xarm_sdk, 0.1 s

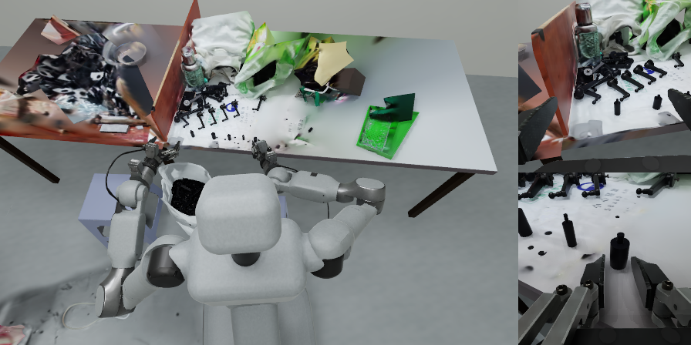R 622 -44 8, 89 25 -38, 27 -96 0, 29. L 543 322 176, 93 -27 -24, -27 -96 0, 100. Camera -166 -37 1136, 48 -1 -88, -5 -100 -2
right.set_servo_cartesian([621.7, -43.5, 7.6, 179.7, -67.8, 15.8])
right.set_gripper_position(242)
left.set_servo_cartesian([543.2, 322.0, 175.8, 179.6, -75.9, -15.4])
left.set_gripper_position(850)

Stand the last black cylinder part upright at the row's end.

right.set_servo_cartesian([616.5, -44.9, 20.7, 179.4, -68.3, 16.1])
right.set_gripper_position(282)
